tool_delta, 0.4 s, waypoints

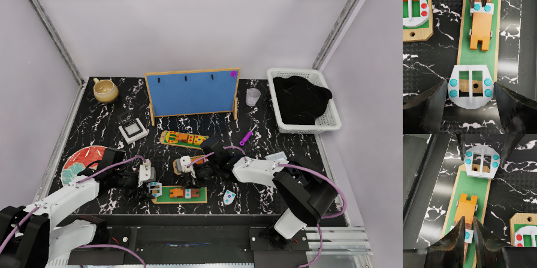R -49 818 297, -86 46 -23, -26 0 97, 8. L -161 837 292, 82 57 8, 11 -3 -99, 61. Camera 889, 2 84 54, 100 -2 0

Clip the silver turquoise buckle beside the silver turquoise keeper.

R501491504503504500499 L494516516493504507489
